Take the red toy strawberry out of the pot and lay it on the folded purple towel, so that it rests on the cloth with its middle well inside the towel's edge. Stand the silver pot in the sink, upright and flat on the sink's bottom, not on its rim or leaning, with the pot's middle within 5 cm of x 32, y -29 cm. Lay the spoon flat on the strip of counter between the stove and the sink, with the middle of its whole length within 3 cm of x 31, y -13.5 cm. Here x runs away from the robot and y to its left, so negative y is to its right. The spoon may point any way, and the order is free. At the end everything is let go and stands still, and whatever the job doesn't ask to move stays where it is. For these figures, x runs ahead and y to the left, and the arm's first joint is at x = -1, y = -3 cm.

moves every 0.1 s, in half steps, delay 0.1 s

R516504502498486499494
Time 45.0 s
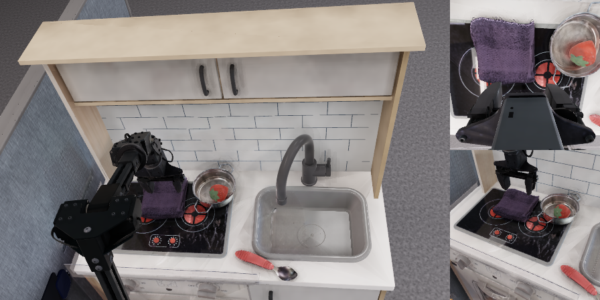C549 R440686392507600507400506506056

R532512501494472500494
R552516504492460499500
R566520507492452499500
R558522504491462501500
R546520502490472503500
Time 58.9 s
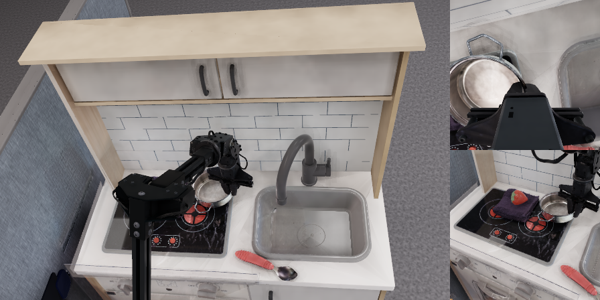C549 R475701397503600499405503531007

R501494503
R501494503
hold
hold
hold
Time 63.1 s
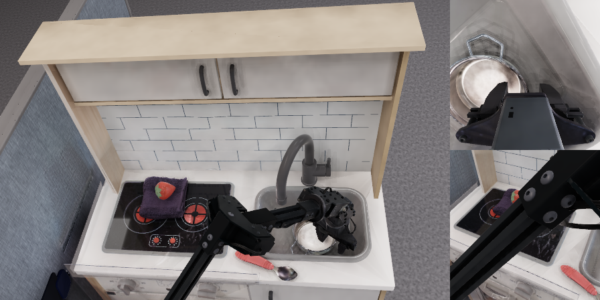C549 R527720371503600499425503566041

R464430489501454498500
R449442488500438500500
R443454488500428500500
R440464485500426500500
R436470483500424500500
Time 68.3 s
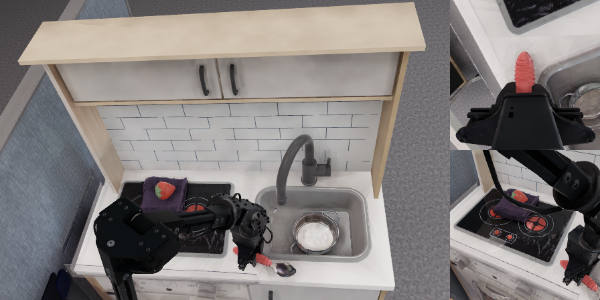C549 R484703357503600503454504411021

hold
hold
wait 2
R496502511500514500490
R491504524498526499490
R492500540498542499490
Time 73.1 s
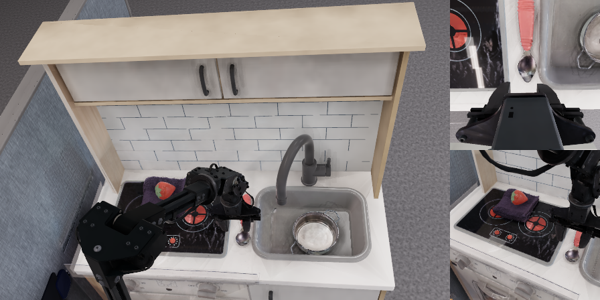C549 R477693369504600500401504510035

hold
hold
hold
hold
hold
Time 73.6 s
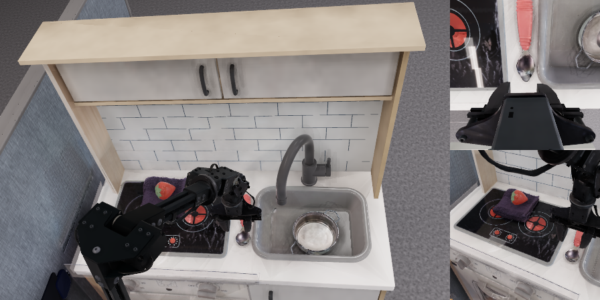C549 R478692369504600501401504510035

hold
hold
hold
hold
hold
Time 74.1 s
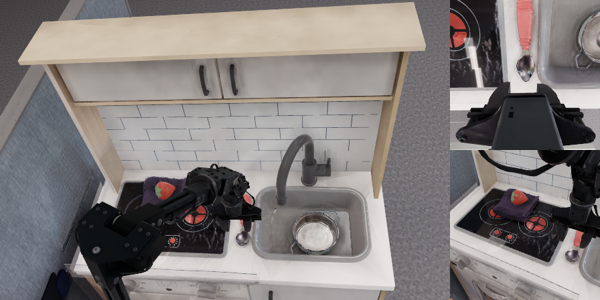C549 R478692369504600501401504510035

hold
hold
hold
hold
hold
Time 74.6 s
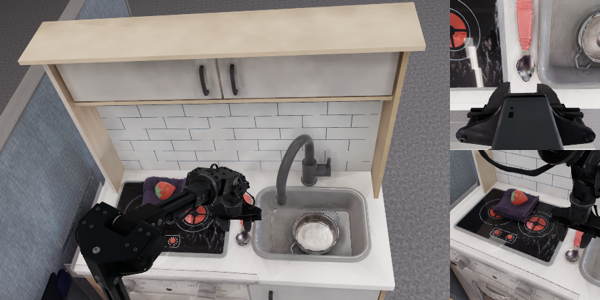C549 R478692369504600501401504510035

done
